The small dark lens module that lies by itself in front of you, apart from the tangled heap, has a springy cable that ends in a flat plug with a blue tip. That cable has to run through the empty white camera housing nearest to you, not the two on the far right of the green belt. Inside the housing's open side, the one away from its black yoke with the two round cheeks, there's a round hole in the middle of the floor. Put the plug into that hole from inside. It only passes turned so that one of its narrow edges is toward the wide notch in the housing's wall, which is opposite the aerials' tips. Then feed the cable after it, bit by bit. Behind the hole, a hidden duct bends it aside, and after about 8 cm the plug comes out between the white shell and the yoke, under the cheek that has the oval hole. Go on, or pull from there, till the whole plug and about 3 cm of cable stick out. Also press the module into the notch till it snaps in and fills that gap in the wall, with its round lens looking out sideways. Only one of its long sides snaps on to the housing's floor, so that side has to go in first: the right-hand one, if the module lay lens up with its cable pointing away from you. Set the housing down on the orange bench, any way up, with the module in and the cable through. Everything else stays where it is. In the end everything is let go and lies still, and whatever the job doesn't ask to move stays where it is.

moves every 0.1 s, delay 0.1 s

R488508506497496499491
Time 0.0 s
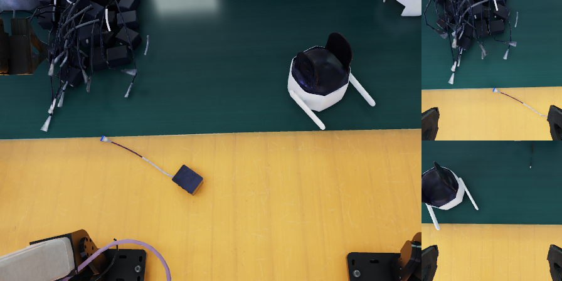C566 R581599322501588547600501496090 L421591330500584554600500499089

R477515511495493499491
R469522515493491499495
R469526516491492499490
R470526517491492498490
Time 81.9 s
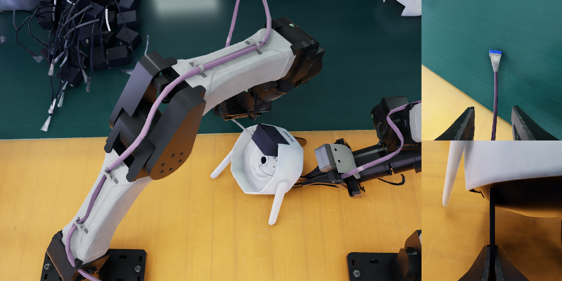C566 R530667298411544487486503599003 L491662339443581515580551532030

L505500503504498492493
L506498502505498491493
L505500502504497492500
L505502502504497492500
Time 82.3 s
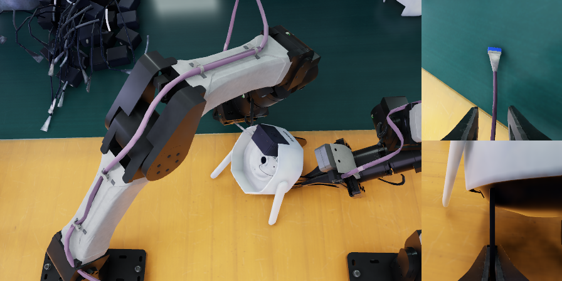C566 R530667298411544487486503599003 L490664338445582516581548533023

L506501502503497492500
L505499502503497493500
L507495503503498493500
L506494503502498493500
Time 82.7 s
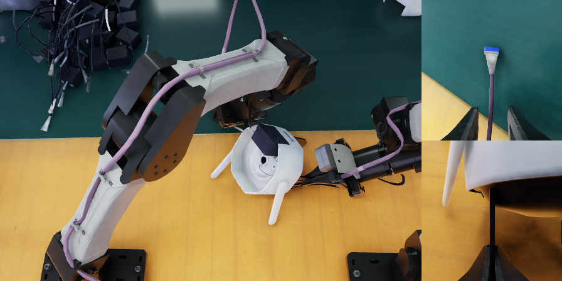C566 R530667298411544487486503599003 L490665338446582517581547534023

L505494502502498494500
L505494502501498494500
L504495502501498495500
L502498501501498497500
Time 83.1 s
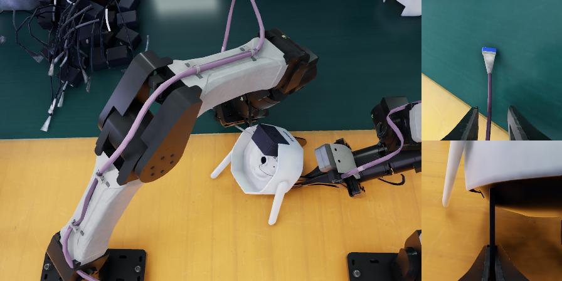C566 R530667298411544487486503599003 L491664338449584518583543535023

L501500501
hold
hold
L499501499497499499500
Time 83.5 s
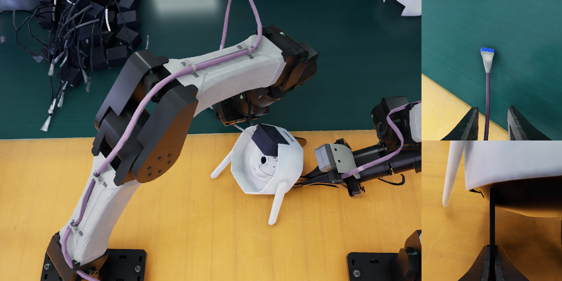C566 R530667298411544487486503599003 L491663339450585518583541537023

L498501498493498498500
L497501497491497497500
L497500496489497497500
L498500495491499499500
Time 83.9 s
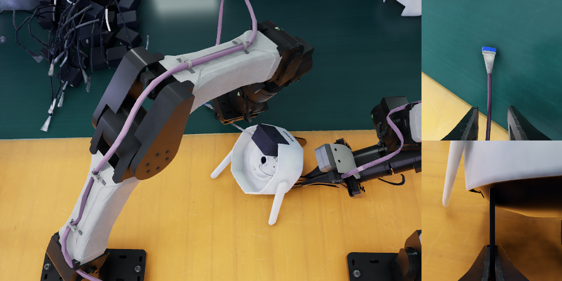C566 R530667298411544487486503599003 L490664339453588511583539539023

L500501495493501500500
L500503494495502502500
L499503496496502502500
L499503497497502502500
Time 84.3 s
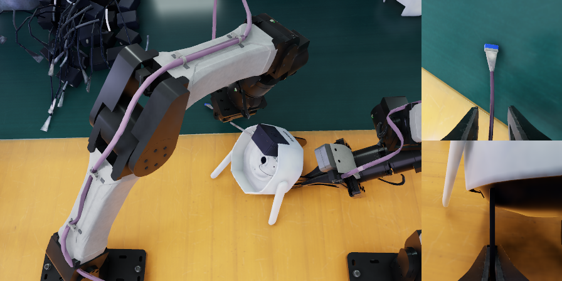C566 R530667298411544487486503599003 L490663339455589508583539540023

L499503497497502502500
L499503497497502502500
L500504498498502502500
L499505498498501502500
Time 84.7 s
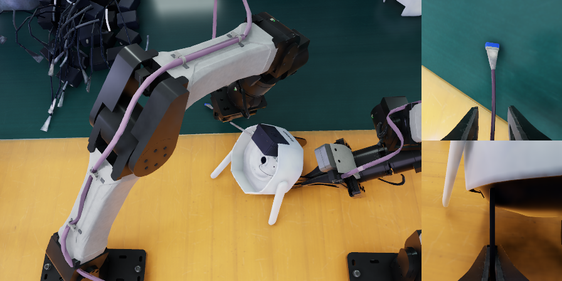C566 R530667298411544487486503599003 L490662338455589507584540538023

L499506498
L499504499
hold
hold
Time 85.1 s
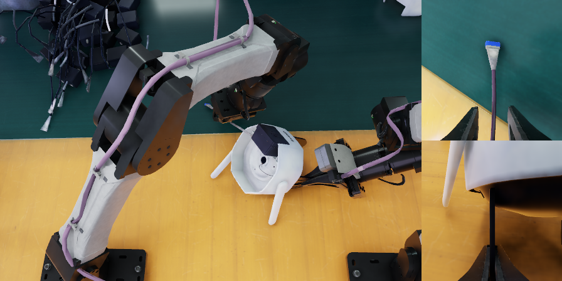C566 R530667298411544487486503599003 L490664338453588506583542537023

hold
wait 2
L500500500504502501494
L500500500507503503494
L499500501510505504491
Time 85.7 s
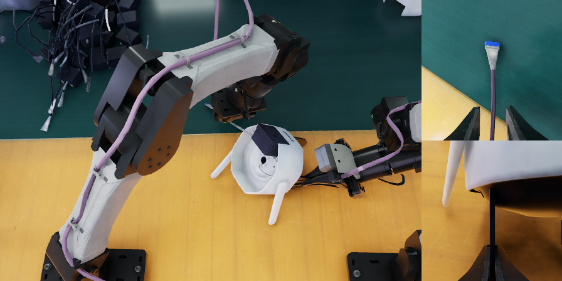C566 R530667298411544487487503599003 L490665337452588506583543536018

L501498503513506504494
L501494506513504502485
L502490508511501499487
L503488510510500497500
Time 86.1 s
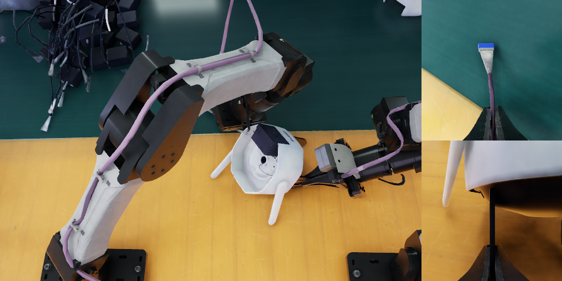C566 R530667298411544487487503599003 L490667335447584513582547533002

L503488509509499497500
L502488508508499497500
L497479502506498493499
L491471495502497489499
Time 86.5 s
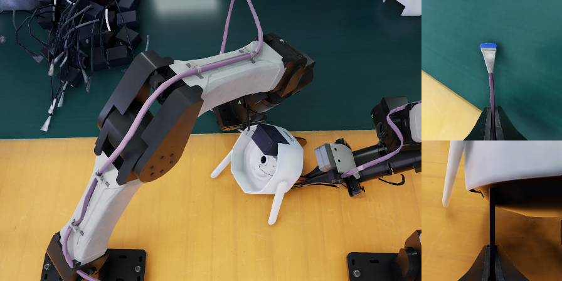C566 R530667298411544487487503599003 L489666336448584516583544535002

L487466488498496487499
L488467485494496485499
L491475482490496483499
L495482479487497482499
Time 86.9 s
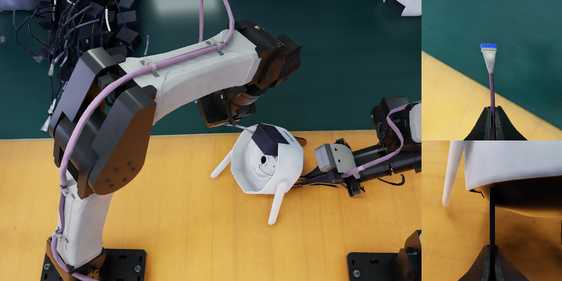C566 R530667298411544487487503599003 L484654333458590514586534539002

L500488479485497479499
L505491480484497477499
L508492481484497475499
L511491481484498474499
